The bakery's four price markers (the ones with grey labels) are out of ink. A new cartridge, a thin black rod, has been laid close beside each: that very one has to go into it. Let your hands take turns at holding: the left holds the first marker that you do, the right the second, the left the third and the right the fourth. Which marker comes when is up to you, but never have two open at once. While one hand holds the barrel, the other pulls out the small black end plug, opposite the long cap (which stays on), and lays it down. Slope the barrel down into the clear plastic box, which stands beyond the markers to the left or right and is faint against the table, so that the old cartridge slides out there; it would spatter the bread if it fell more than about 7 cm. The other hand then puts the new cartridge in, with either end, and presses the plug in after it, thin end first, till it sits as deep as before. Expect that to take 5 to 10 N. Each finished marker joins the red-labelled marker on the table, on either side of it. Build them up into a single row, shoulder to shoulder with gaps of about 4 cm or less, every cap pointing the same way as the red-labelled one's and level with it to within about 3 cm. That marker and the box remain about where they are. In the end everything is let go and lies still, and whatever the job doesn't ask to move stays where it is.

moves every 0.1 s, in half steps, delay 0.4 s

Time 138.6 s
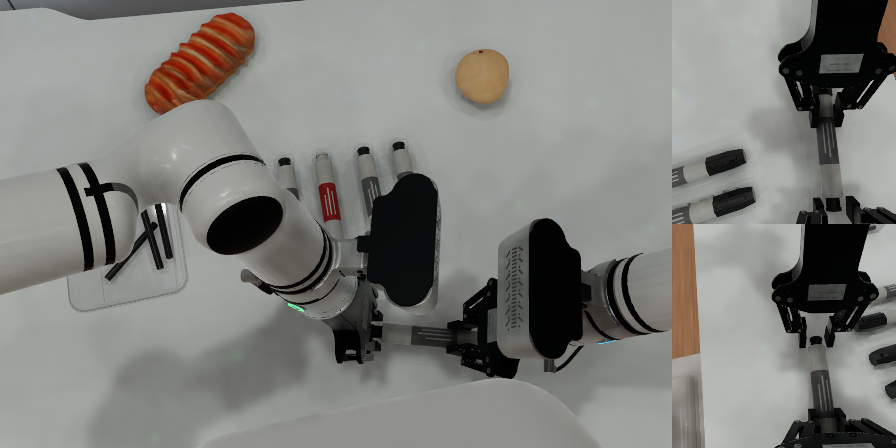C568 R529682295450587505509500600018e612581274 L510682296530595497491500400025e438584278

L443478503500498500507
L452482502
R500498510500510500490 L457484491500492497500
R502496521500520500490 L445482487500486493500
R500496520500518500490 L434484492501486496500
R503498520500520500490 L438484487501484496500
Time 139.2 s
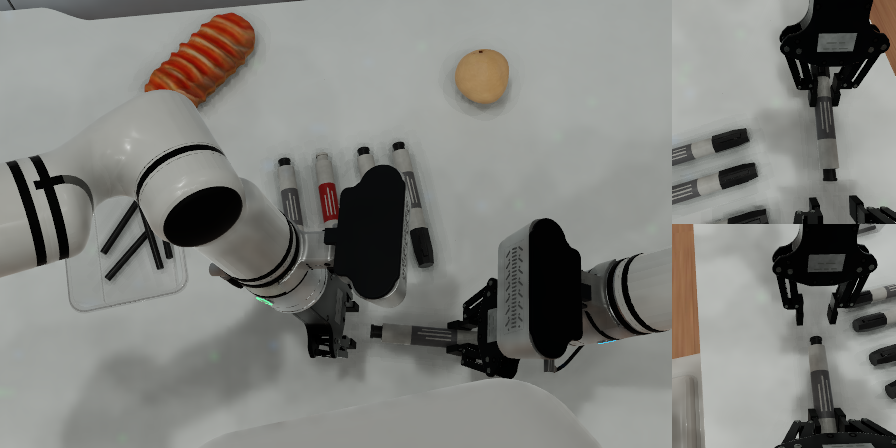C568 R529682295450587505509500600018e612581274 L503680297529596498492500400032e432582277

R501496526500526500490 L439482486502482494500
R502498521500524500490 L436484486501482496500
R500498520500522500490 L438484487499482494500
R501498523500526500490 L435482488500482493500
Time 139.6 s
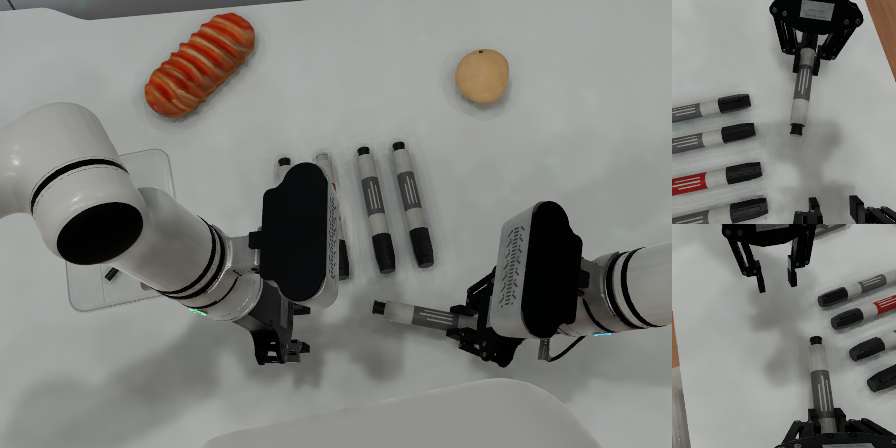C568 R530681299451587511523500597018e613583273 L491676296532595501501500400032e419580272

R499496522502524501490 L438484487500482493500
R499498519500524500490 L439484486502482494500
R501498523500526500490 L436482486502480494500
R498498523500522500490 L437484484499482494500
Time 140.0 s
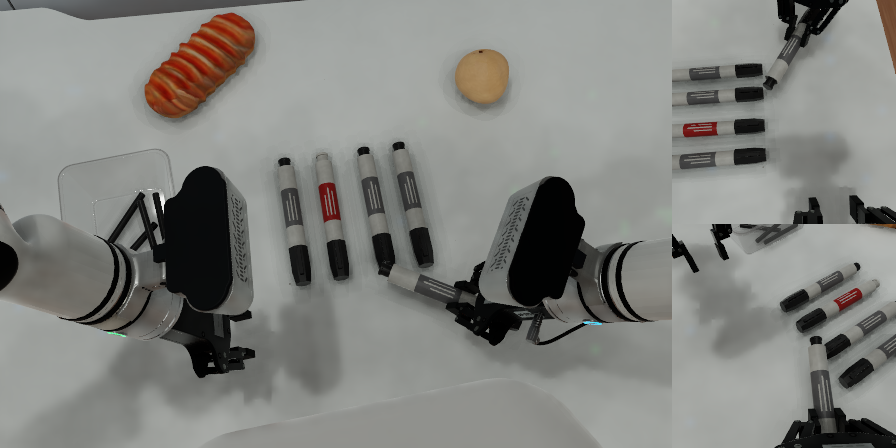C568 R531680306455587521541500591018e613587269 L478673293535593506514501401032e405576262

R500500527499528502490 L439484488499482494500
R500500537502536501490 L438484487499480494500
R500504537500538500490 L461490492500488497500
R497504535499536502490 L490498497e496504482
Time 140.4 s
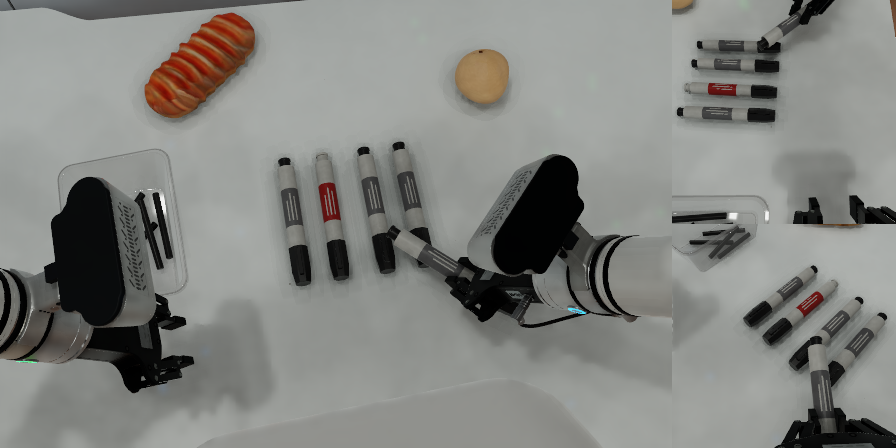C568 R531680311460587529558500582018e611593265 L464669291538592511527501404032e395571249

R498504538500536500490 L504498501e500510493
R498504538500538500490
R494502540502538501490
R496502539500536500490
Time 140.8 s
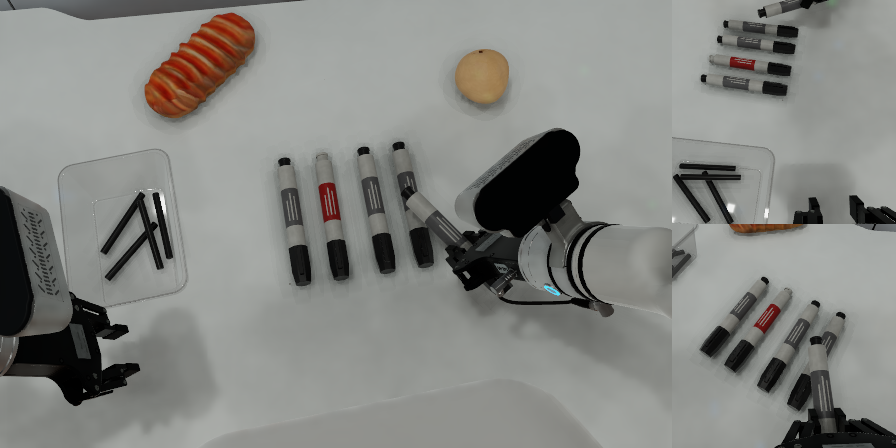C568 R532680319468587539577500563018e605601263 L454667289539591515536500407032e390567240

R496506539500536500490
R495506541502536501490
R492530524500524500490
R493552513500512500490e478500514
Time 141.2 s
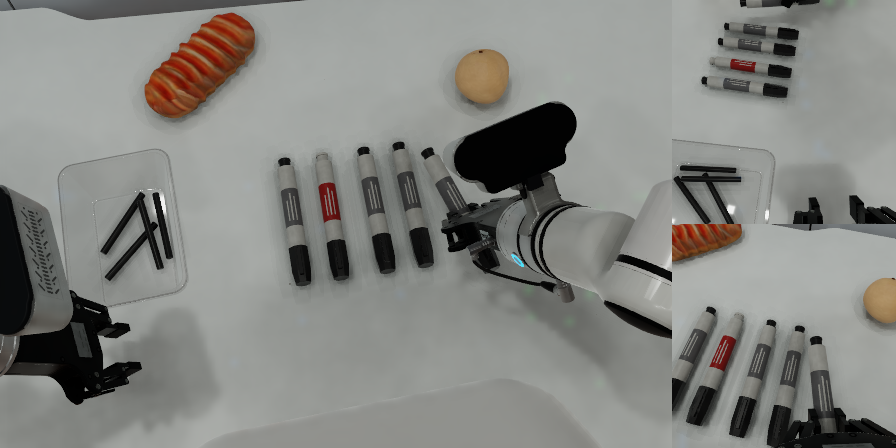C568 R533681328481587546592500538018e595608264 L454667289539591515536500407032e390568239

R496548502e496492516
R501526508
R503510507501498498514
R502502501500500500510
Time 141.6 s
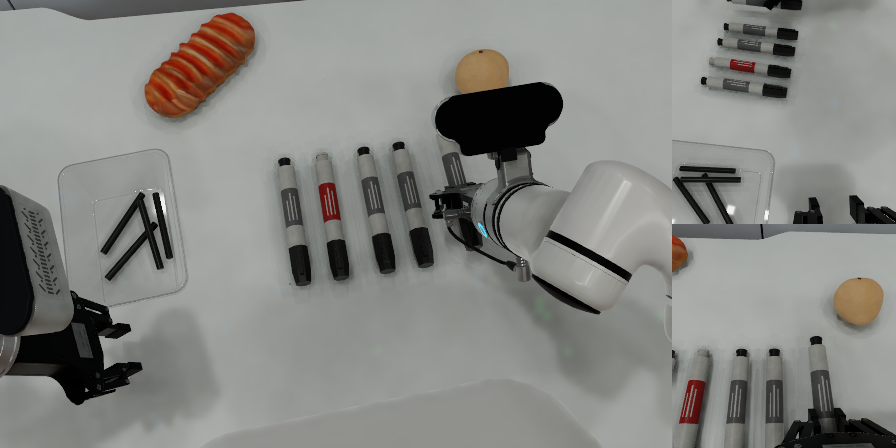C568 R533685334491587549599500517018e585611266 L454667289539591515536500407032e390568239

R500500500500500500507
hold
hold
hold
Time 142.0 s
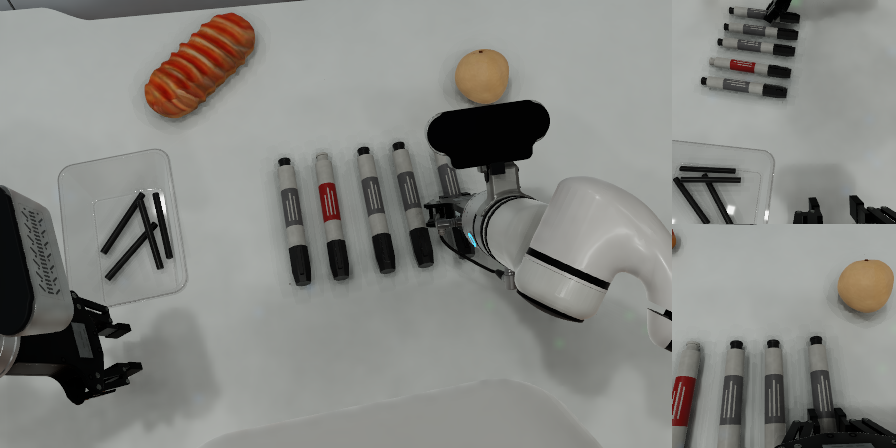C568 R533691335492587549599500516023e585610267 L454667289539591515536500407032e390568239

R503476485
R504452471
R508446469e532478513
R510454473e531474522
R511456485
R507464487
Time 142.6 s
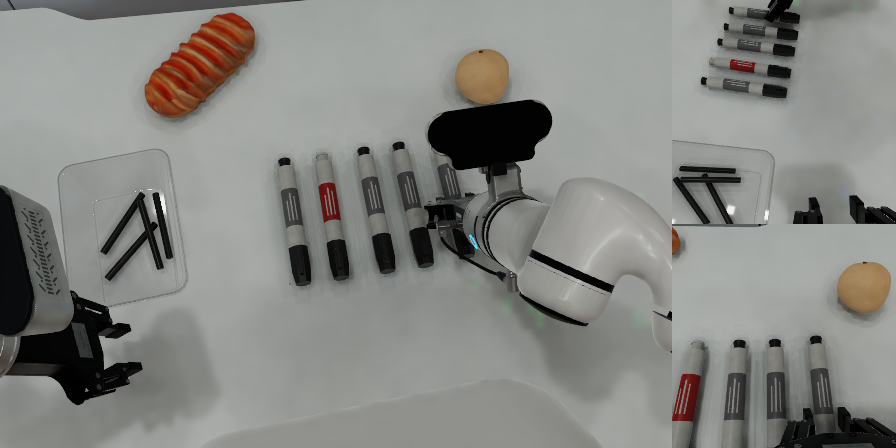C568 R533687333492587549599500517027e586610268 L454667289539591515536500407032e390568239

R503482490
R503484492e511482515
R503482492e512478521
R504480498
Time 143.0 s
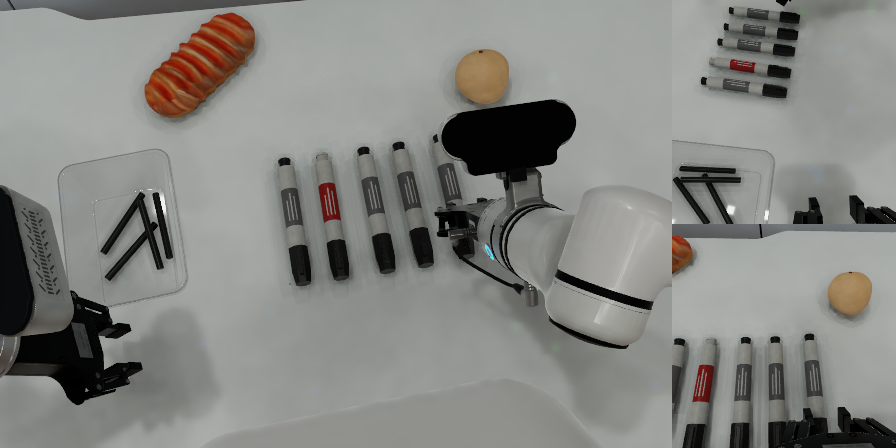C568 R534678328492587549599500516027e591606270 L454667289539591515536500407032e390568239

R504486495
R501488491
R501488491e507484515
R502486494e509480519
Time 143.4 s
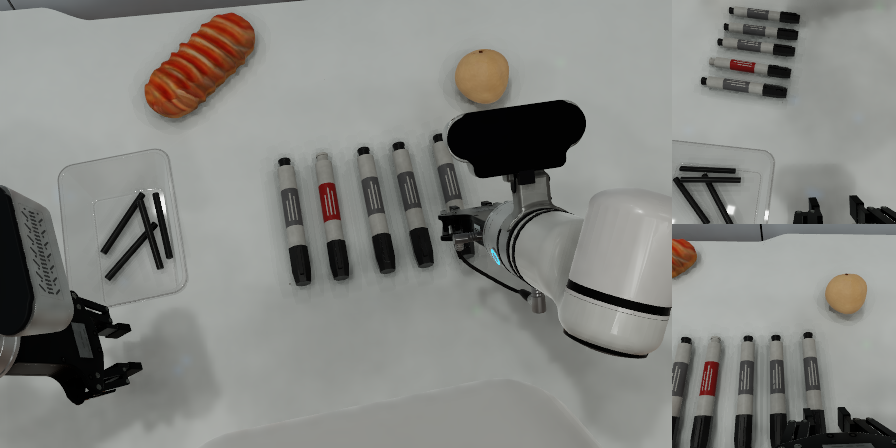C568 R534675326492587549599500516027e592604272 L454667289539591515536500407032e390568239

R504488501
R502494501
hold
hold
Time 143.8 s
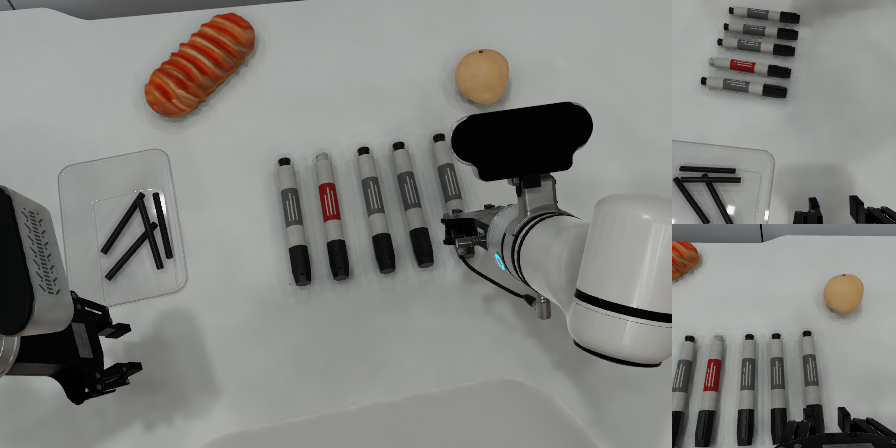C568 R535672324492587549599500516027e593602274 L454667289539591515536500407032e390568239

hold
hold
hold
hold
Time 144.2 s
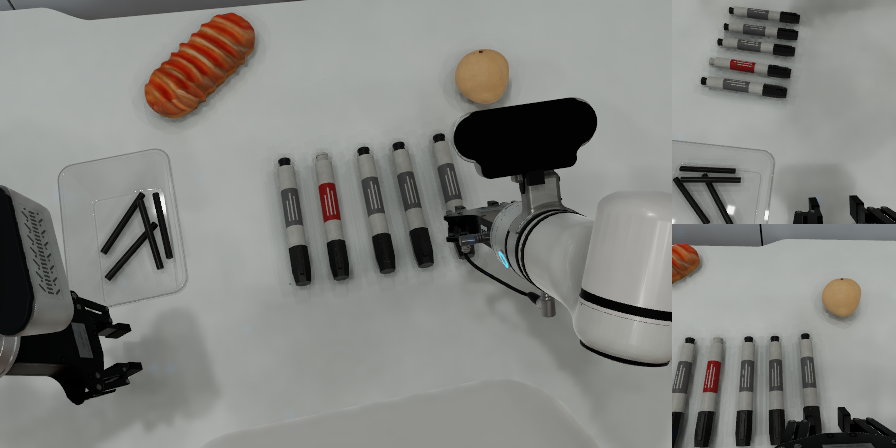C568 R535671324492587549599500516027e593601275 L454667289539591515536500407032e390568239

hold
hold
hold
hold
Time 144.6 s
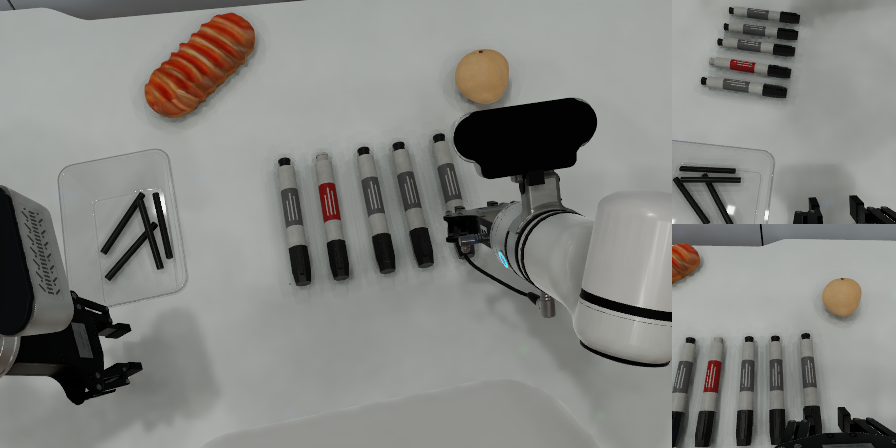C568 R535671324492587549599500516027e593601275 L454667289539591515536500407032e390568239

hold
hold
hold
hold
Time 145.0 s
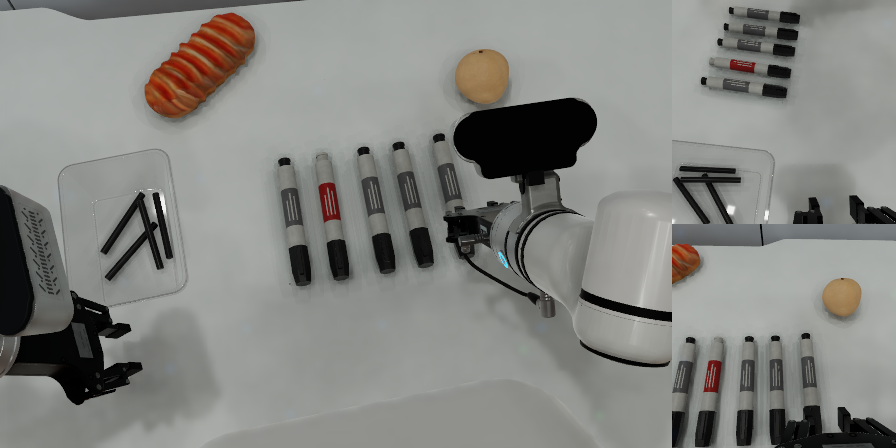C568 R535671324492587549599500516027e593601275 L454667289539591515536500407032e390568239

done
